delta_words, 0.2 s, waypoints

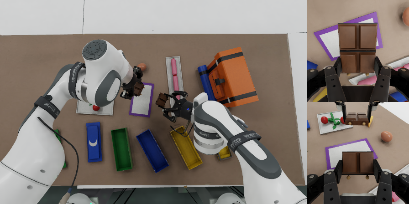R 39 760 100, -75 55 38, 44 -2 90, 58. L -78 744 154, 23 97 -11, 43 0 90, 58. Camera 870, -1 99 12, 100 1 0

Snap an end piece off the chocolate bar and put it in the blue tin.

R left 3 up 10 away 3 tipleft 2 close 40 L right 3 away 1 tipnear 1 cw 1 tipright 1 close 40
